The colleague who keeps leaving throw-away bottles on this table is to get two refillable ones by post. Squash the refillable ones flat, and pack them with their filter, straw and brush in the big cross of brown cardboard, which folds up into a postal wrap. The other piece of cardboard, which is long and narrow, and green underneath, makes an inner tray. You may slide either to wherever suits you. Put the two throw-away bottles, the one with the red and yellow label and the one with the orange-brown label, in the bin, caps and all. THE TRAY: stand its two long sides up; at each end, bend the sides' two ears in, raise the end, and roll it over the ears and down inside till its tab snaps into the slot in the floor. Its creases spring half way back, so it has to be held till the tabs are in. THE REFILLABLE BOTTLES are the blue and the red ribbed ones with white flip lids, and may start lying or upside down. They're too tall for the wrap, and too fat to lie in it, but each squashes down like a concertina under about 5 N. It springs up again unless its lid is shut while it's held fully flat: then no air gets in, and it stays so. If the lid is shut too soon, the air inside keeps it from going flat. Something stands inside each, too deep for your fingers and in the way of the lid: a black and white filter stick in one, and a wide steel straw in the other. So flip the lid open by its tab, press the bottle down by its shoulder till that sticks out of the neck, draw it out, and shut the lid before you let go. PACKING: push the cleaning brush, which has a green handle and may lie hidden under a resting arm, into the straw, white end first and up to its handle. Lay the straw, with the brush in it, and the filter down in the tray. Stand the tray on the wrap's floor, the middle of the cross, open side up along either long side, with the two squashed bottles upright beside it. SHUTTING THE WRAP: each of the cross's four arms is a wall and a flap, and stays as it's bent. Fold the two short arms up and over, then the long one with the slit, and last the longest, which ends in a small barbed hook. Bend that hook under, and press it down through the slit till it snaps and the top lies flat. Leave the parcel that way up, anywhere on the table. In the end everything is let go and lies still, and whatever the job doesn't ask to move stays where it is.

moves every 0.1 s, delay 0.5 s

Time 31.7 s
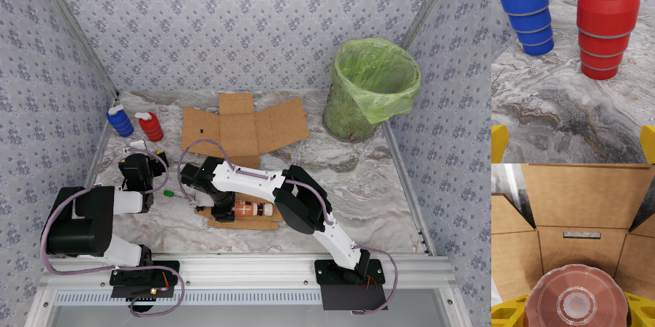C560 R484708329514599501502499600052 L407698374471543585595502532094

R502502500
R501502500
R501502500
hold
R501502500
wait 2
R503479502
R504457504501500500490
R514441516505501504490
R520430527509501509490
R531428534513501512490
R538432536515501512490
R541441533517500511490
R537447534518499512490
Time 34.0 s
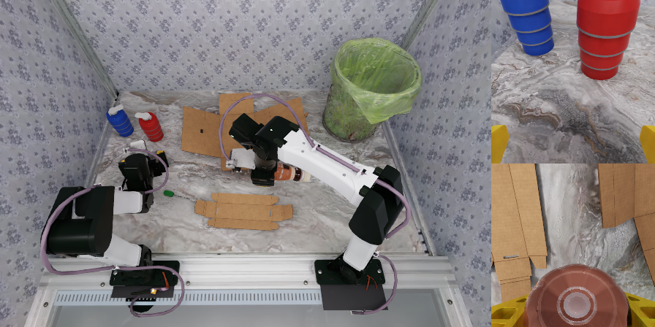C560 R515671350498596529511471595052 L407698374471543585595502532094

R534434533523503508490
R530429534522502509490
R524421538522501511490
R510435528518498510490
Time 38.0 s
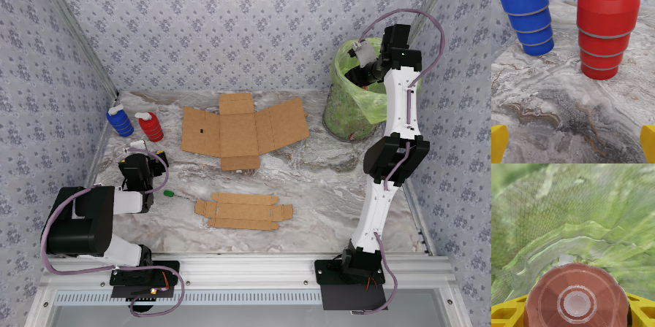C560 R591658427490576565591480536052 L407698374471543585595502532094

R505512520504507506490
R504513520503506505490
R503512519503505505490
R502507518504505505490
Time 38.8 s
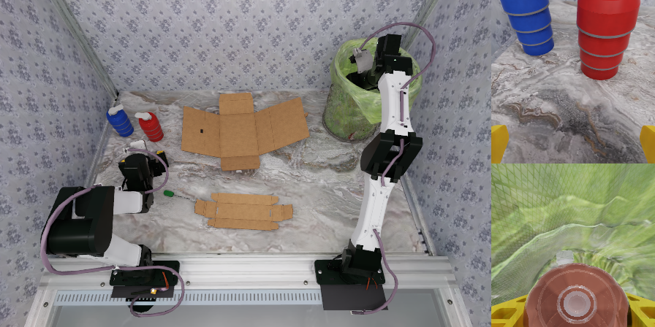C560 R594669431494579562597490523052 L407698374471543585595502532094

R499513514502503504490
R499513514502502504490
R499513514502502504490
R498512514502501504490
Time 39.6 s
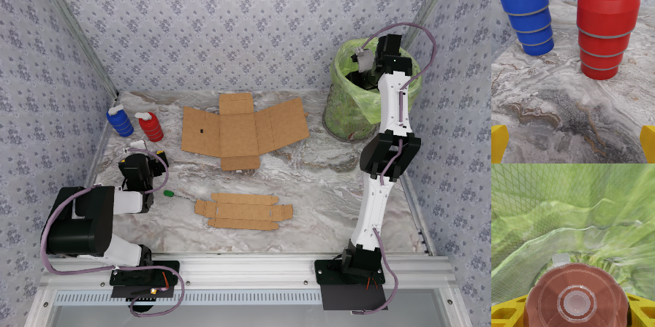C560 R595669432495578562598491519052 L407698374471543585595502532094

R496505502
R496496501
R496484499503499500500
R497478499505499500500
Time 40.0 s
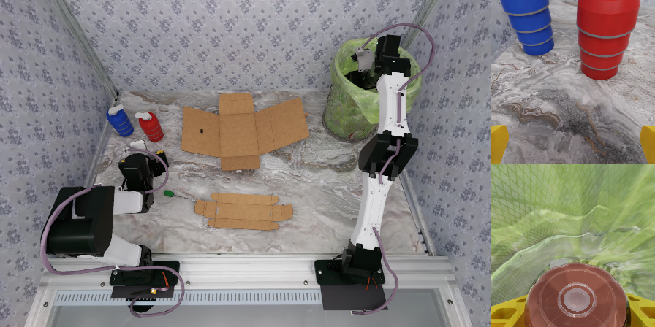C560 R596671435495577564598492517053 L407698374471543585595502532094

R498479499504499499500
R499480499504499499514
R499478500505500499514
R499481499504500499508
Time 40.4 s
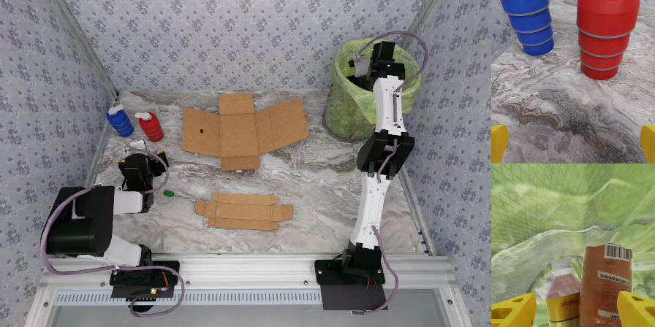C560 R595678435493580560598495517057 L407698374471543585595502532094

R499485499503500499500
R501493502
R501504502
R501508502
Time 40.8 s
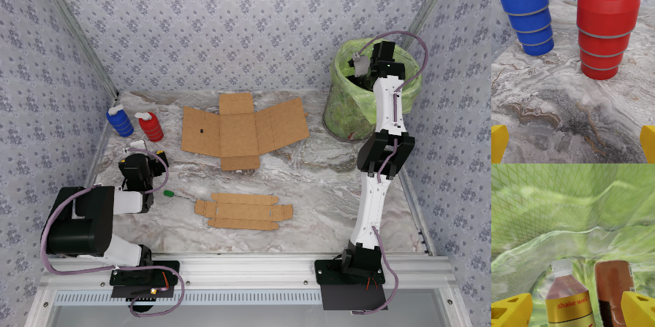C560 R595677435493579561598496518070 L407698374471543585595502532094

R501511502
R501511502
R501510502
R501510502
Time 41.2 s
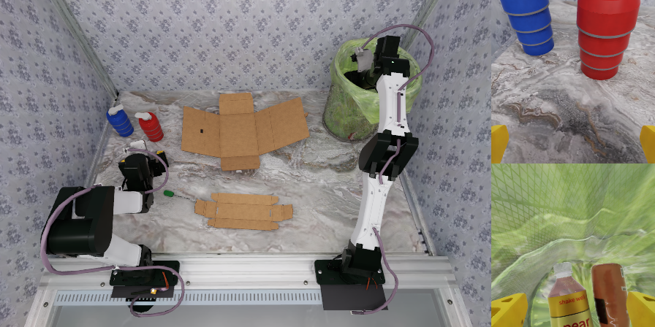C560 R595670435493576564598494517070 L407698374471543585595502532094

R501510502
R501510502
R501509501
R501506501
R501502500
hold
R500499498
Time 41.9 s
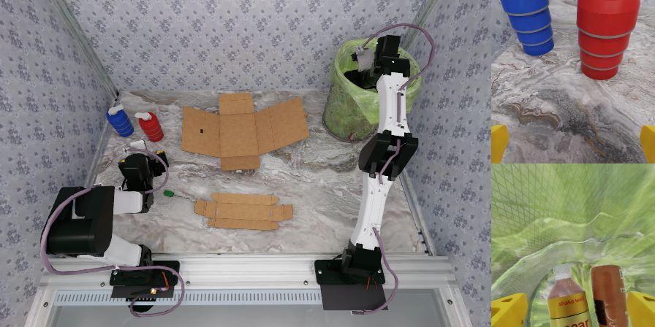C560 R595671435493577564598494517070 L407698374471543585595502532094

R500499498
R500499498
hold
R500499498
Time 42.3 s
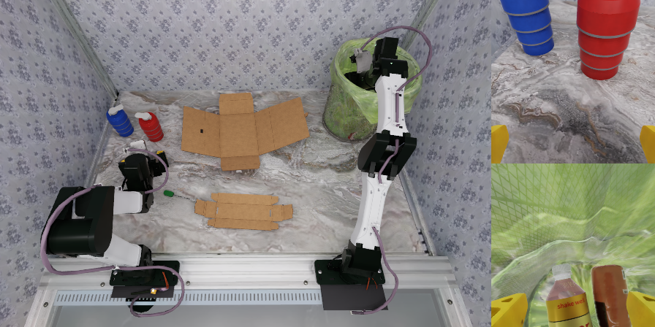C560 R595673436493577563598494517070 L407698374471543585595502532094

R500497499
R500493500
R500490500
R501490500
R501491500
R500491500
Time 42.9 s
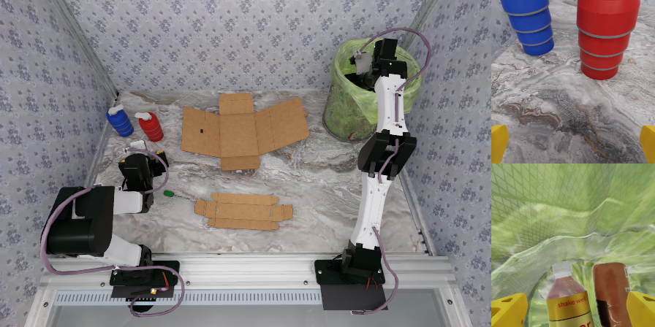C560 R595675435493579561598495518070 L407698374471543585595502532094

R500491500
R500492500
R500493500
R500495500
R501497500
R501498500
R501498500
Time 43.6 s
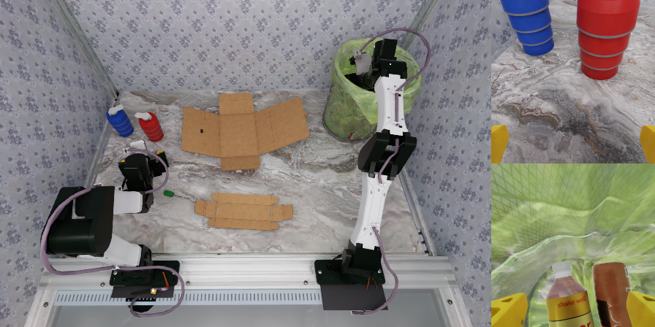C560 R595674435493578562598495517070 L407698374471543585595502532094

R502484494502499499500 L506499499497504501500
R505471488503498499500 L511498499494508502500
R507461482504496498500 L516497498492512503500
R507471484503497499500 L515494500494512502500
R506477480501496500500 L518492501494513502500
R502483478499494501500 L521493499492515503500
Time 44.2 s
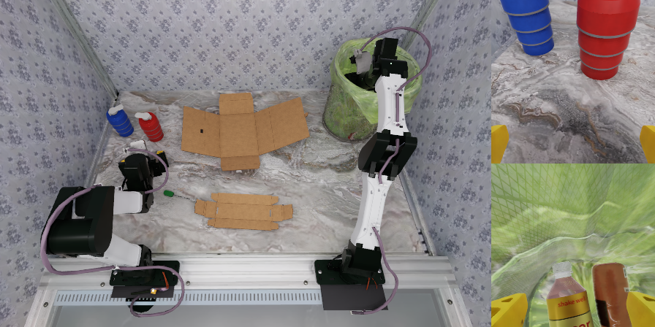C560 R595673435493577563598495517070 L407698374471543585595502532094

R501482478499493501500 L524492498491517503500
R499490483498493501500 L520492499494514502500
R497488478498493501500 L521494496493515502493
R495482474499492500500 L522496493492516502493
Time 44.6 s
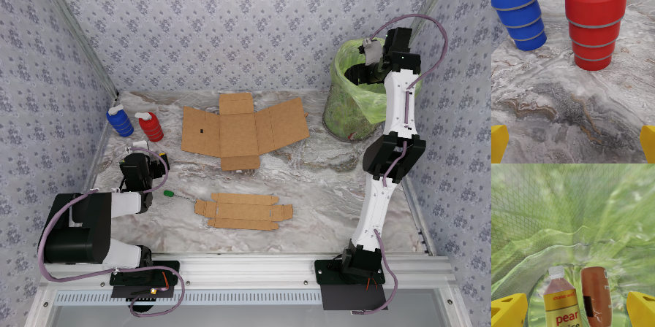C560 R598657431496572569598489517070 L409698373476549584597506524094

R494475469500491500500 L526493492491518502500
R494481476499493501500 L522490495494514502500
R492487474498492501500 L523491493494515501500
R489494472496491501500 L524493489493516501500
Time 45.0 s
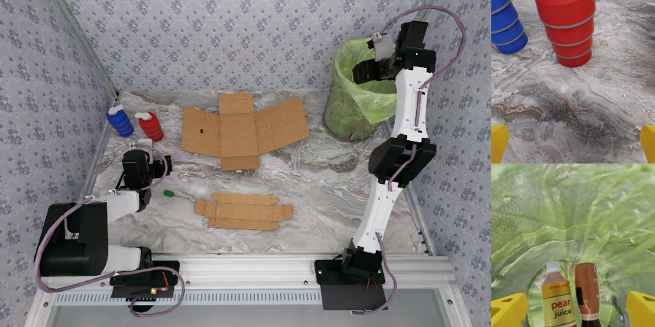C560 R600649427495570571597487519070 L414697372485554583599509512091

R487492466496490500500 L526492487492518501500
R489494473496491500500 L522491491494515501500
R485495471496490500500 L523491489494515500495
R481502469494489499500 L525493486493516500495
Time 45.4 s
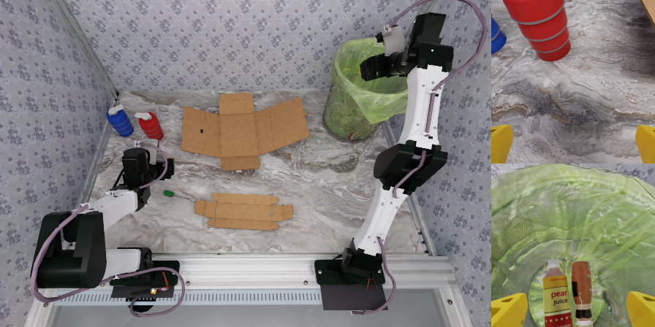C560 R599637419494566575596482522070 L419696370494559580599511499087

R476505463493488499500 L529492483492518500500
R480507471494489500500 L524491488494515499500
R476510472493488499500 L524491487494515499500
R471518472492486499500 L526493484493516499500
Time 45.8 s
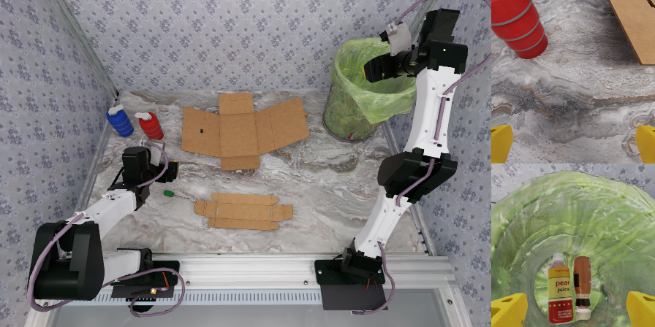C560 R597629411492565576594479528070 L424695367503564576598511487085

R465527468489485498500 L530491481493519499500
R470525475490487500500 L525491485495515498500
R470523476491487499500 L525491484494515498495
R471528475490487499500 L527493482493516498495
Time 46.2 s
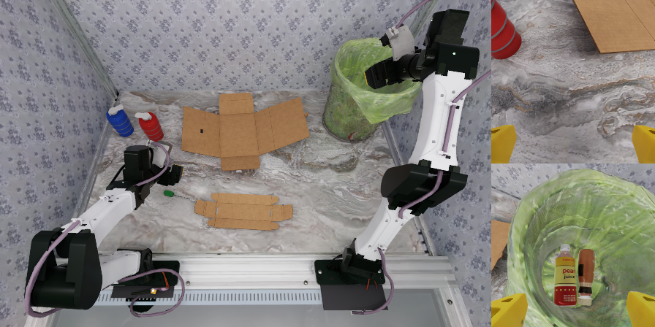C560 R593625401490565575591474534070 L429694364512569571596510474083

R466536470487485498500 L531492481493518498500
R473530477489487499500 L525492484495515498500
R474531476489488498500 L526494483494515498500
R475535474489488497500 L527495482493516498500
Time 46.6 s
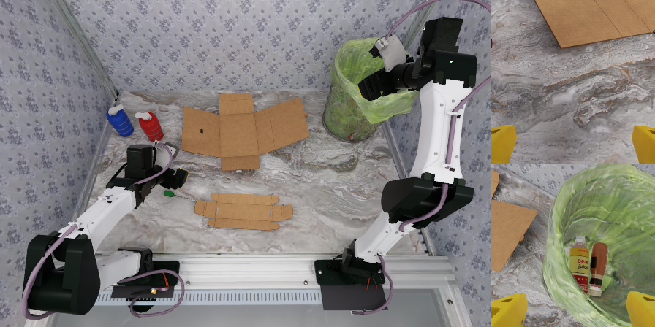C560 R586627392486569571586473544070 L435693360521573565592508461080

R470541469487486497500 L532494481492518498500
R478532478490489497500 L525496484493514498500
R481532479490490496500 L525500482491514498494
R481537476489490495500 L526504480489515498494
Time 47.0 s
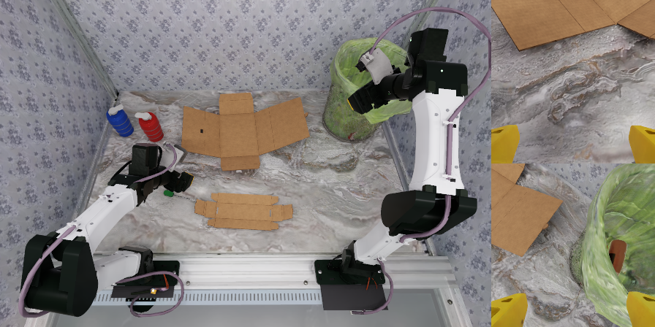C560 R578632385481574565579472554070 L442693357529577557586505450078

R477543471487488495500 L531505479488517499500
R483534478490490496500 L525502483490514498500
R485533479490490496500 L524502482490514499500
R484536476490489495500 L524503481490515499500
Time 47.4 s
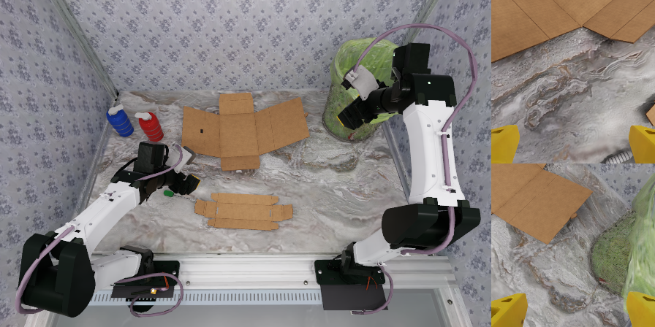C560 R570639377477578558572474564070 L449691354536578550579502439075

R480543471488487494500 L529504479489517499500
R484535478490490496500 L523504481490514499500
R486534479491490496500 L521504482490514499494
R486536477491490495500 L522504482489515500494
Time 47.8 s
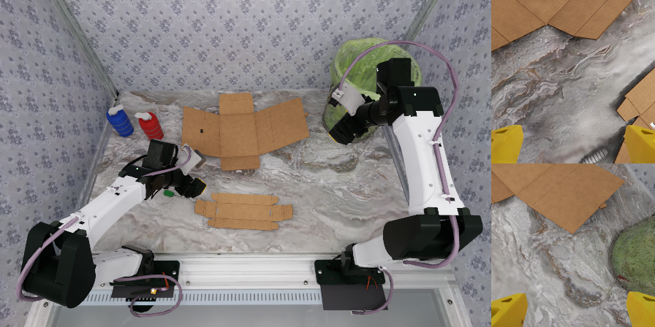C560 R564646369475583550564476573070 L456693350542582539571497430072

R483542471489488494500 L526505480488517500500
R486534477491490495500 L521503481490514499500
R488534478491490495500 L518504480489514499500
R488537476491489495500 L518504481489515500500
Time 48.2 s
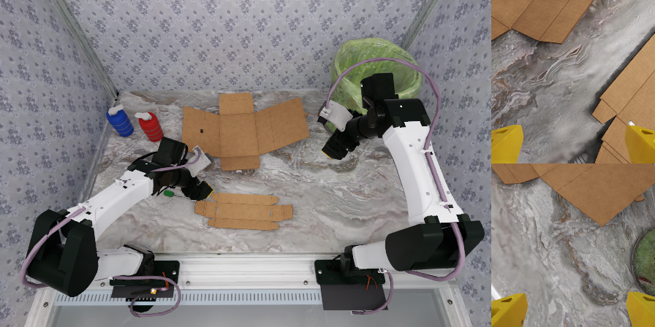C560 R559654362474587542555478580070 L463694348545584529562493422070

R484543470489487494500 L522505481488518500500
R488535476490490495500 L517504481489515499500
R488534477491490495500 L515504480489515499494
R488536476491490495500 L515504481488515499494
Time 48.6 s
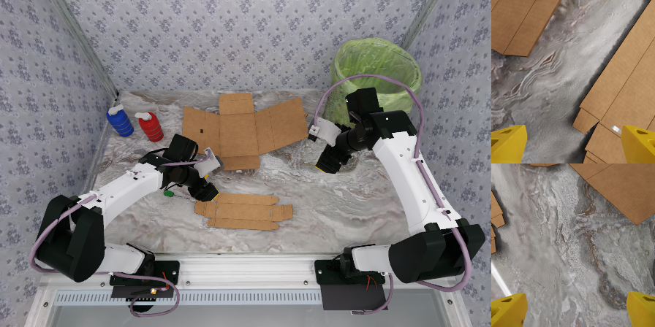C560 R554662355474590534546481587070 L469696345547586518552489415067

R484543470489488494500 L518505481487518499500
R489536475490490494500 L514504481488515499500
R489535476491491494500 L513504481488515498500
R488537476491490494500 L512504480487516498500
